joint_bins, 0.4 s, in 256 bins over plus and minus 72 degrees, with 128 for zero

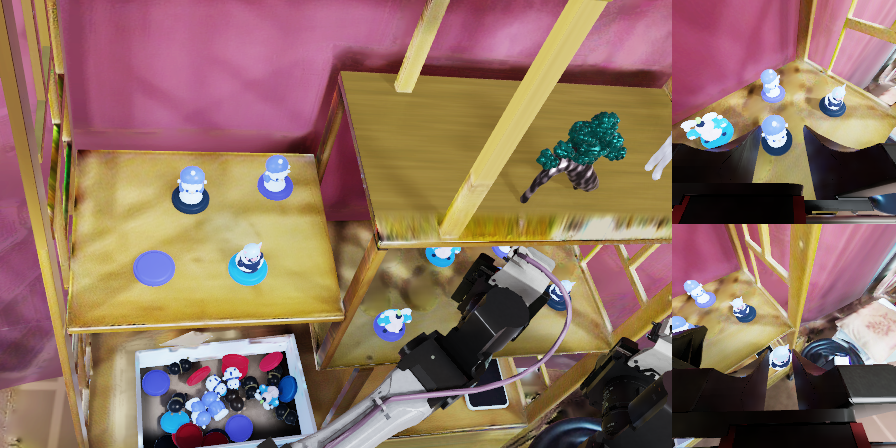R joints -46 52 71 -35 -12 -3, 224 -420 378, 80 -54 -27, -56 -83 -1, 29. L joints -60 130 131 -9 -20 -2, 374 -314 339, 75 -65 -12, -65 -76 -1, 56. Camera -93 195 1158, 55 -26 -79, -15 -96 22

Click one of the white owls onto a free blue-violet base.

128 128 128 128 128 128 39 128 127 126 129 127 128 47
